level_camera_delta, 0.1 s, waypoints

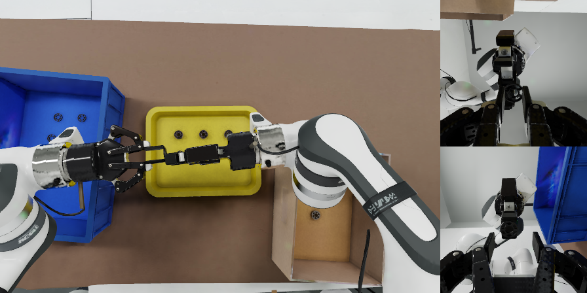R -73 569 18, -99 3 -13, 3 100 -2, 55. L -99 563 28, 99 0 11, -11 1 99, 23. Camera 862, 4 100 8, 100 -4 0

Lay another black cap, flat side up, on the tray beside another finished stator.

R495495510502501503499 L499499499501500501477
